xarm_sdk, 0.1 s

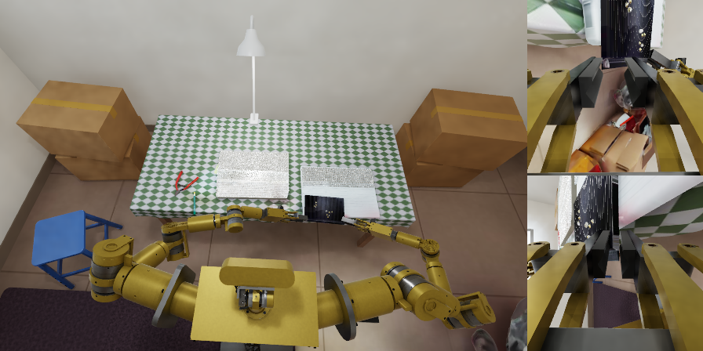R 395 -414 26, 44 77 -46, -3 -50 -87, 11. L 389 -196 40, 13 -86 -49, -4 -49 87, 24. Camera -122 -13 1330, 50 1 -86, 5 -100 1
right.set_servo_cartesian([395.2, -413.5, 26.5, -117.9, -11.1, -23.8])
right.set_gripper_position(105)
left.set_servo_cartesian([388.5, -196.1, 40.5, 119.3, -5.5, 5.4])
left.set_gripper_position(220)

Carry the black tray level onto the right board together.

right.set_servo_cartesian([388.0, -422.3, 31.9, -117.9, -11.0, -23.7])
right.set_gripper_position(239)
left.set_servo_cartesian([388.1, -196.1, 40.8, 119.3, -5.6, 5.3])
left.set_gripper_position(282)
